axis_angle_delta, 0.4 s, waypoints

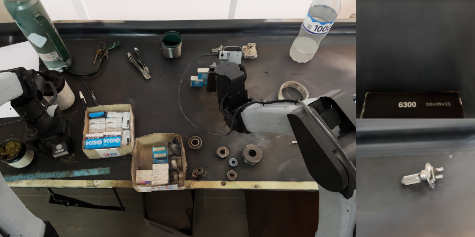R 522 -109 101, 95 0 -31, -1 -100 -2, 48. L 287 377 21, -23 -9 -97, 34 -94 0, 67. Camera -3 0 708, 49 3 -87, 2 -100 -3

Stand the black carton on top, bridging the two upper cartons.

right position: 0.2 0.1 2.5; rotation: 0.45 -0.89 0.01 2.4; gripper: 4.8
left position: -0.2 -0.1 -0.1; rotation: -0.15 0.99 0.09 0.1; gripper: 6.7
